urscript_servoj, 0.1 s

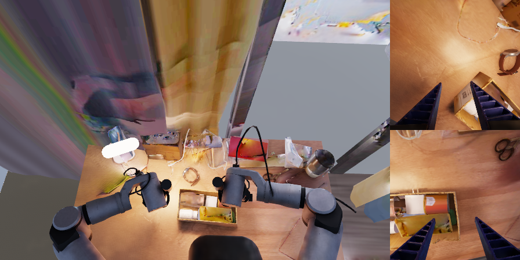R joints -83 -46 80 -104 -71 83 -6, 367 -127 142, 18 -14 -97, -8 -99 13, 68. L joints -57 60 -59 -114 59 82 -21, 370 198 125, 22 7 -97, 69 -72 10, 51. Camera 72 35 1328, 46 1 -89, 3 -100 0
servoj([-1.4487, -0.7993, 1.3896, -1.8118, -1.2411, 1.4473, -0.1055]) # right
rq_move(87) # right
servoj([-0.9921, 1.0545, -1.0344, -1.9828, 1.0237, 1.4389, -0.3737]) # left
rq_move(128) # left

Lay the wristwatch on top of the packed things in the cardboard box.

servoj([-1.4425, -0.8047, 1.3900, -1.8195, -1.2368, 1.4445, -0.1056]) # right
rq_move(83) # right
rq_move(130) # left
